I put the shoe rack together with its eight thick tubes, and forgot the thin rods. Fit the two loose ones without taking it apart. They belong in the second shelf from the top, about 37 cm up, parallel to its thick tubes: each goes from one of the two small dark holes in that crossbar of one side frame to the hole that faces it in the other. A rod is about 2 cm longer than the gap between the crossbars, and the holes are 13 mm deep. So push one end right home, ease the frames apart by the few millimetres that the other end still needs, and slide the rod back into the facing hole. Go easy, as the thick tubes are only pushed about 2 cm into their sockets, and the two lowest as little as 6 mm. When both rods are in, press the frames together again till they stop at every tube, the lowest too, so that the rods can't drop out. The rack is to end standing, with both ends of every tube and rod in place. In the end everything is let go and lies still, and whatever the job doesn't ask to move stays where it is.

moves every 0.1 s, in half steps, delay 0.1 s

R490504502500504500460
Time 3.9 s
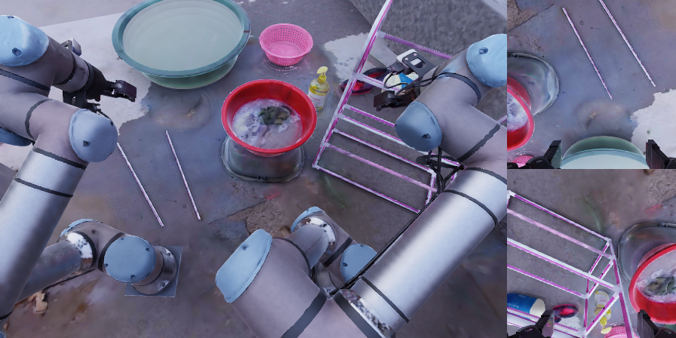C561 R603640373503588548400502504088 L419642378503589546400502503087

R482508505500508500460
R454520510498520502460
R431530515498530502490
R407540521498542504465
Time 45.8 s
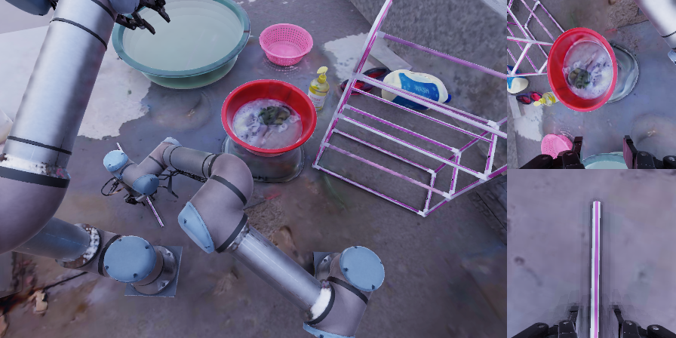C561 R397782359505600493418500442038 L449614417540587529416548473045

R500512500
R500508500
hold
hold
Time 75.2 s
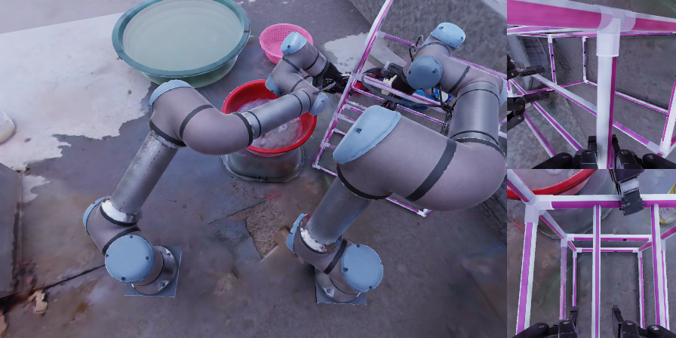C561 R625691412487599500549506587038 L602694437579562494443576530016

R584408490495534514500
R605384485497542518500
R621360474501550518500
R628344464507554516500
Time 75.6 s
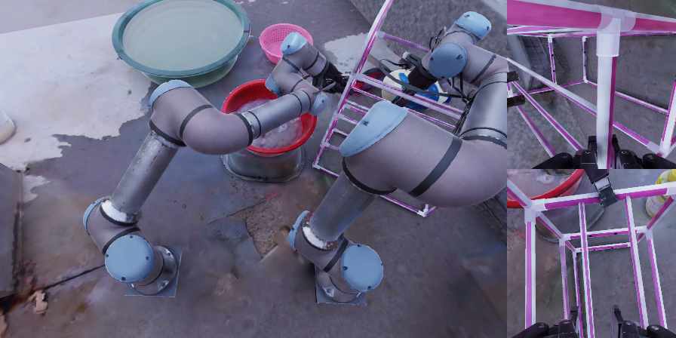C561 R633681411481598500558511580038 L602694437579562494443576530016

R630332453513556513500
R629326445516556509500
R627320438520556507500
R625318432522556505500
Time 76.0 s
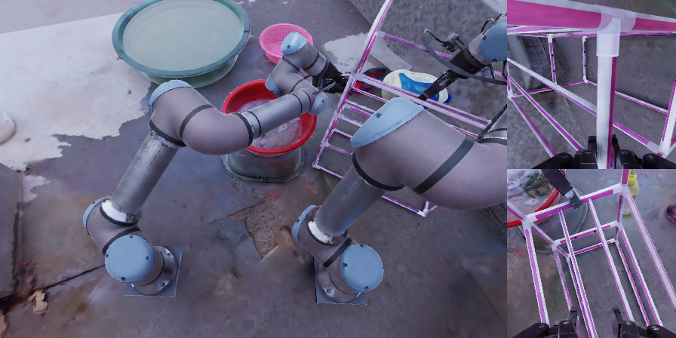C561 R649662406476597509574512566038 L602694437579562494443576530016

R623318428524558505500
R620318424526558505500
R622318422528556505500
R622320420530556504500
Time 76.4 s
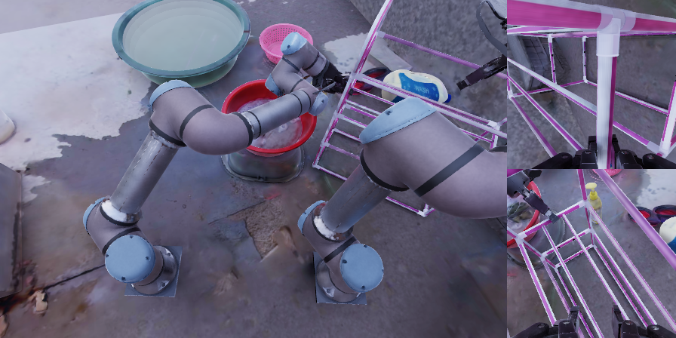C561 R664640398478595524588509547038 L602694437579562494443576530016

R624322418532556506500
R628326416532554508500
R632332413533554510500
R636338411533554512500
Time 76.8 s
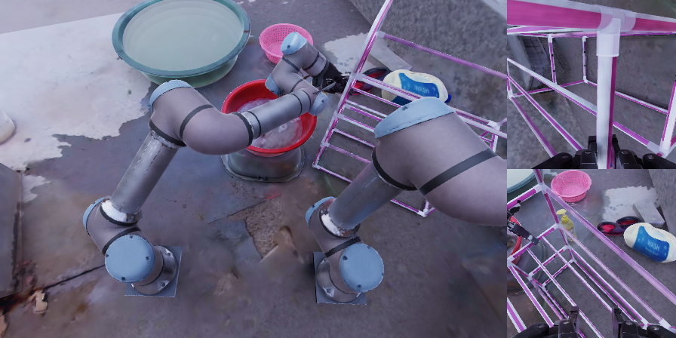C561 R679619389483590541596506527038 L602694437579562494443576530016

R642356407533556514500
R647370403533556516500
R653406400531554520500
R657438398529554523500
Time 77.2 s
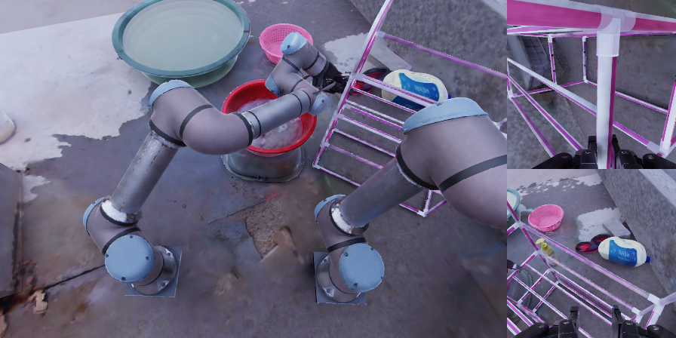C561 R695601378489582556599510505038 L602694437579562494443576530016

R659484398525550529500
R659520400524548533500
R644562411518542539500
R630592421512536541500
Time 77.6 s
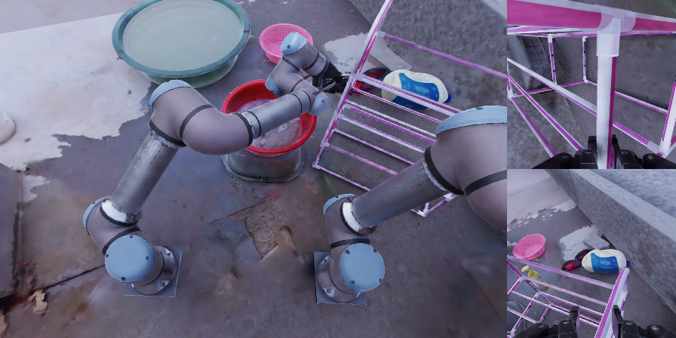C561 R714597367493574567597522486038 L602694437579562494443576530016

R599630441502528546500
R574660458497524550500
R543686478491518553500
R520706493487516553500
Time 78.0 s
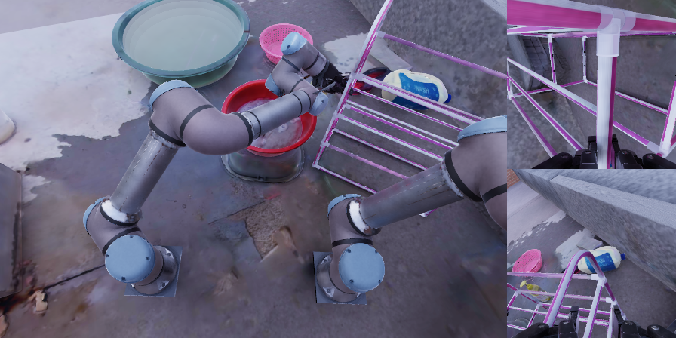C561 R727611359488571570588540475038 L602694437579562494443576530016

R498718506483512553500
R481724519481510553500
R469728528479506551500
R460728532476504549500
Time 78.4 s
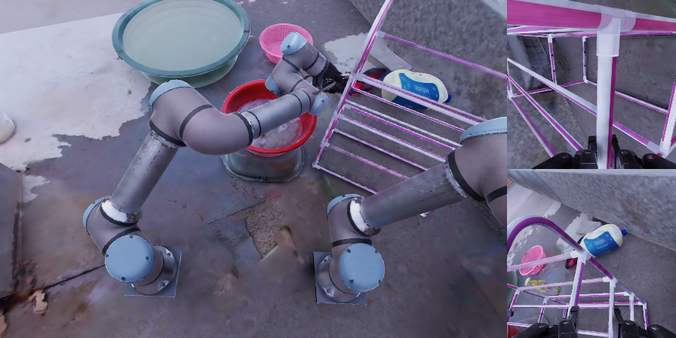C561 R728636360476571566576556467038 L602694437579562494443576530016

R452726538474498545500
R446724543474494543500
R438714549470482536500
R433706555467470530500
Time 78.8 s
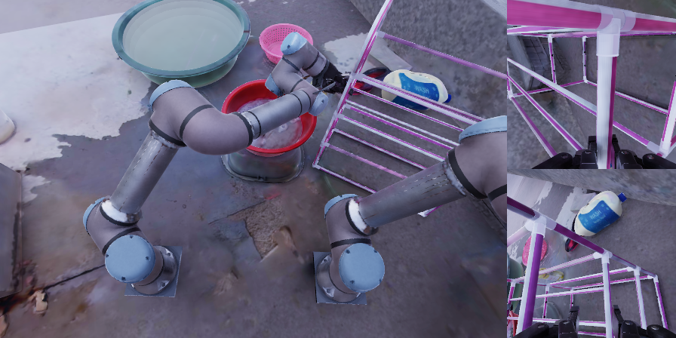C561 R723663364462571559564566461038 L602694437579562494443576530016

R429676556467464520500
R429648554469460512500
R440610543474466505500
R454578534480472501500
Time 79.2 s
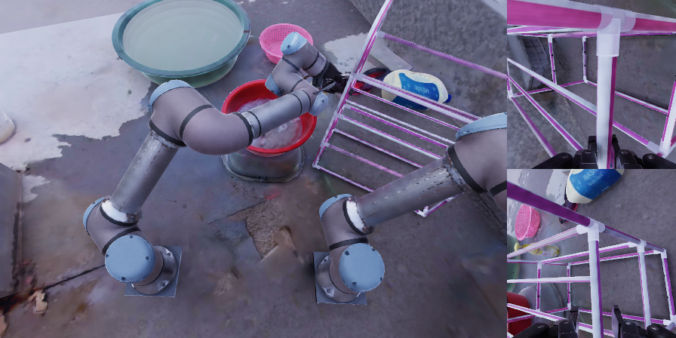C561 R715685371448574543563567460038 L602694437579562494443576530016

R469550522486480501500
R483530513492488500500
R490518506494494500500
R496508502
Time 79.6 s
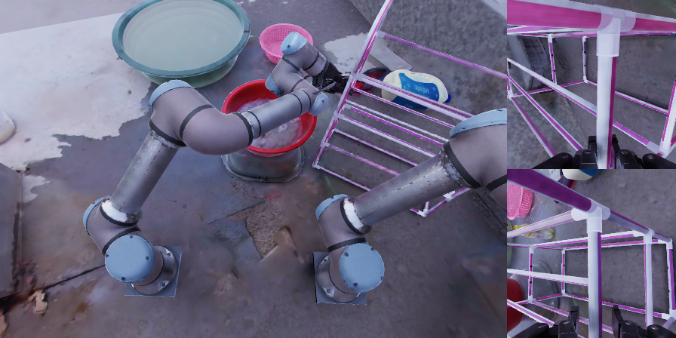C561 R710692374444576533566565462038 L602694437579562494443576530016

R500504500
hold
hold
hold
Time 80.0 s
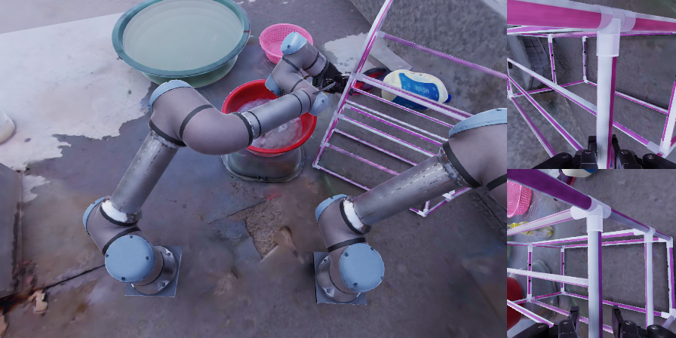C561 R709692375444576532566565462038 L602694437579562494443576530016

R500502502500500500462
R498502506500500500462
R498502506500500500462
R498502504
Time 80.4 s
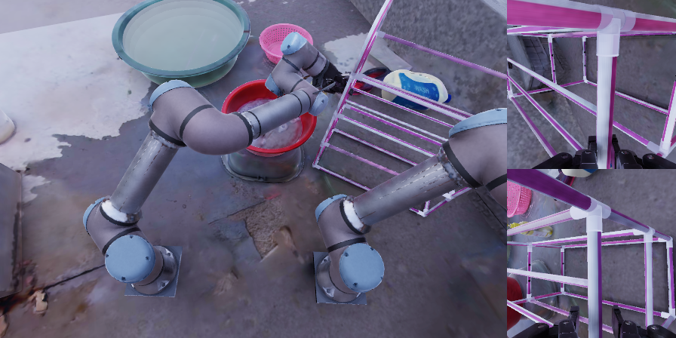C561 R709693375444576532566564462031 L602694437579562494443576530016

R498502504500500500476
R498502502500500500484
R496502502500500500484
R496502504500500500484
R494502504 L502500500
R492502504
R492502504 L504500498
R492502504 L504500498
